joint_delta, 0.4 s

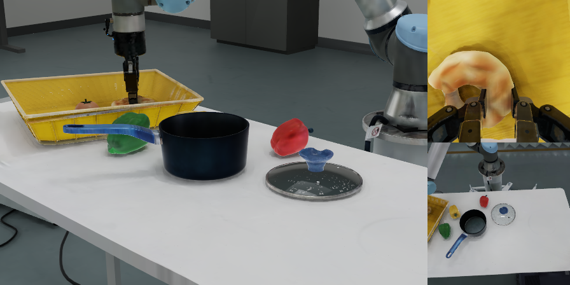R joints 82 -123 -91 -57 90 2, 633 -222 32, 0 0 -100, -17 -99 0, 29. Camera 835 1411 479, -23 -92 -32, -97 24 -1

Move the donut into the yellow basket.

R500499498503500500471
